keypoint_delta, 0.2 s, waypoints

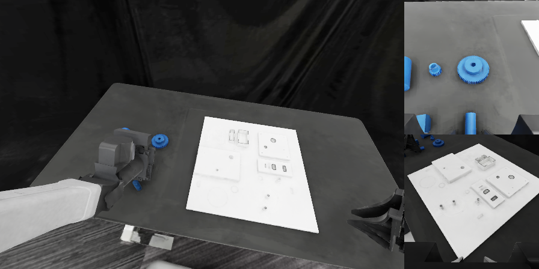R 390 432 95, -55 59 59, 74 2 67, 30. L -160 535 272, 15 63 76, 98 0 -20, 40. Camera 548, 4 79 61, 100 -5 0

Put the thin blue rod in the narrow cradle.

R500500500500500500500499500 L502499504495496504504496503
